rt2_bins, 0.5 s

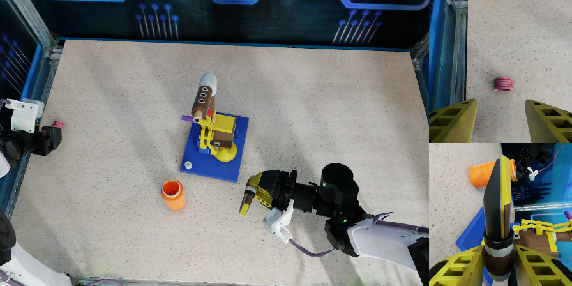R 270 -54 102, 28 93 -25, 24 18 95, 28. L 420 484 53, 71 -8 -70, -12 -99 -1, 48. Camera 34 34 826, 43 1 -90, 4 -100 1

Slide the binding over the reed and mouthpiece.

0 128 128 128 128 128 128 255 138 127 114 127 128 130 121
